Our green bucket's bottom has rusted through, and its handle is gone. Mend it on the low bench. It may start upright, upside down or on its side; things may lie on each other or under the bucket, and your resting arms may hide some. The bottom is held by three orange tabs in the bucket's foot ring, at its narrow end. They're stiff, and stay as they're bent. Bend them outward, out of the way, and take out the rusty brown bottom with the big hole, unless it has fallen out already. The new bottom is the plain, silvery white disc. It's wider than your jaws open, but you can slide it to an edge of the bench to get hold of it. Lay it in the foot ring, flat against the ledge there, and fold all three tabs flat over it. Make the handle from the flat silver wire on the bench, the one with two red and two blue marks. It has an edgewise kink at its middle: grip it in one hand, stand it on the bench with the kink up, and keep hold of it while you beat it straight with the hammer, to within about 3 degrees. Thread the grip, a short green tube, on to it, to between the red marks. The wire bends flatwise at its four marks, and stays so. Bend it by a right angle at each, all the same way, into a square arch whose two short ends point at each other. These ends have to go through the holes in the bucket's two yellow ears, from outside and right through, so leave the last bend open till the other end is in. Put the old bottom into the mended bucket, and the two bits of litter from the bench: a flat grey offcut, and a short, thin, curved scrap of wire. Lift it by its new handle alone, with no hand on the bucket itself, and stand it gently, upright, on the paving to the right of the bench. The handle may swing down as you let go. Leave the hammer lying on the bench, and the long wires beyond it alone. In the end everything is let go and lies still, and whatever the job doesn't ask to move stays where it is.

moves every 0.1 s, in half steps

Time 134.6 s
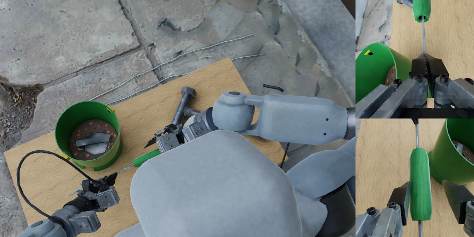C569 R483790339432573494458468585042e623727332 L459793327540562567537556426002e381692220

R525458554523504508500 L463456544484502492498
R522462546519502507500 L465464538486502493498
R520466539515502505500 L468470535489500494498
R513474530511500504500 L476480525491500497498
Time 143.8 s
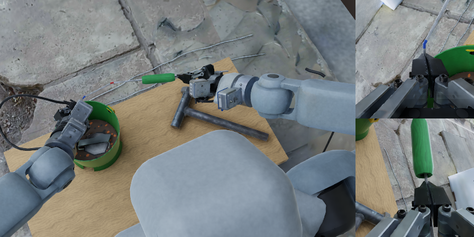C569 R502773388430552548497430572003e636707326 L435782374502558581584543467002e380704246

R500508489498510506498 L511506504505476474499
R498508489497512508498 L514506503503476474499
R498506487497512508498 L514502503505476474499
R498506487497510508498 L513500505506476472499
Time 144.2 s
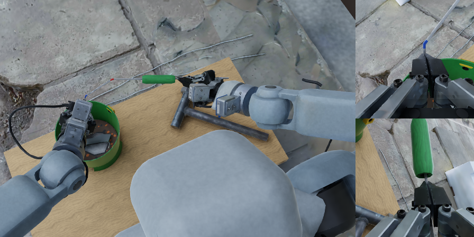C569 R502774387431550553505431572003e636708325 L436783374499556583594529482002e382709247

R497506486497510508498 L513502505504476472499
R496506488497510508498 L514502507503474474499
R497506486497510508498 L514502507503474474499
R495506485499512508498 L517500506504476472499
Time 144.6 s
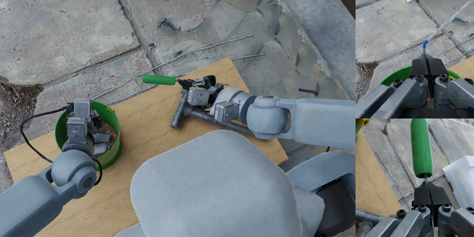C569 R503776386434546559515432571003e636711324 L439784375493555583600507503002e384716250

R493506485499510508498 L514498507504476472499
R495508485497510508498 L514500507503474474499
R495506485497510508498 L516498508503474474499e519544511
R495506485497510508498 L518498509503474474498e520544509
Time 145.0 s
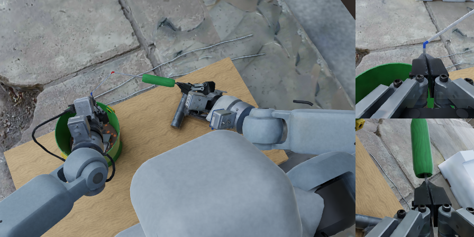C569 R502777384436543564525433570003e635716322 L442784376488555583597487522002e387723253

R495506485497510508498 L516498508504474472498
R495506485497510508498 L516498510502476471498
R493508485497510508498 L514496509501474473498
R492506487497510508498 L515494512503474474498
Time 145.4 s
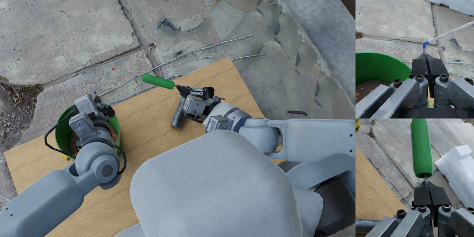C569 R502777383439541568532435568003e634721320 L445784378484557581588470538002e391729255

R494506487497510508498 L517498511502474471498
R495506485497510508498 L516496510501472473498
R493506485497510508498 L513494511501472473498
R492506487498510506498 L514496509501476475498e530538511
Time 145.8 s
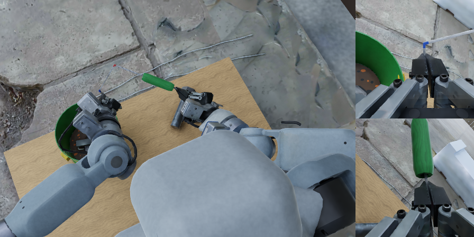C569 R501779381443538573541437566003e632727318 L450783379481560577569452554002e397736260

R492504487498508506498 L509496510502478477498e529534508
R493504489498506506498 L510498508502482482498
R495504490498506506498 L508498507502484484498
R495504490498506506498 L508498507500482481498
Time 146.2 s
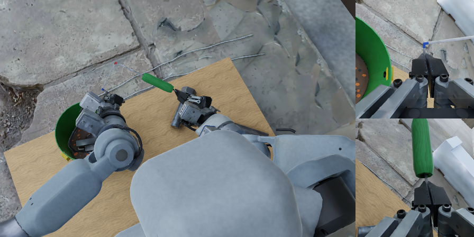C569 R501779380446537576547439564003e630732316 L452783380479563575554443562002e401741262

R493502489499506504498 L508498507500482483498
R494502494 L504498506499490491498
R496500494e497498508
R497498497e501494509 L497500503
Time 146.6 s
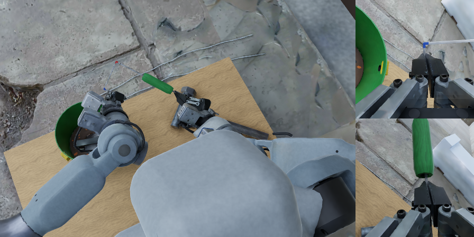C569 R500780379447537577549439563003e629734315 L454783381478564573547441566002e404743264

R497498497 L497498503
R497498497 L497498503
R497498497 L497498503
R497498497 L497498503
R497498497 L497498503
R497498497 L497498503
R496498499 L497498501
R498498499
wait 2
L498500499500500500528
L498500499500500500528
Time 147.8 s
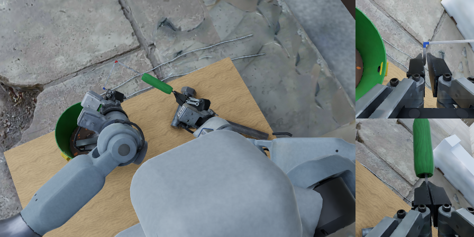C569 R500779379447536576549440563003e629733316 L453782381478564573547441566014e404743264

L498500499500500500522
L500500500500500500508
hold
hold
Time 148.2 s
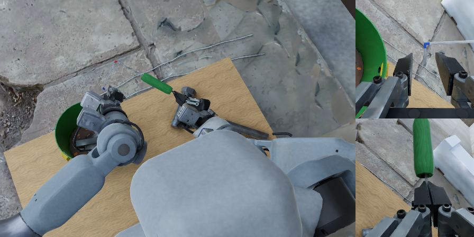C569 R500779378447536576549440563003e629733316 L453782381478564573547441566028e404743264

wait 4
L501470473
L500440447
R502496505500488494498 L517448464499498485500
R506492513500478487498 L531478490496494471500
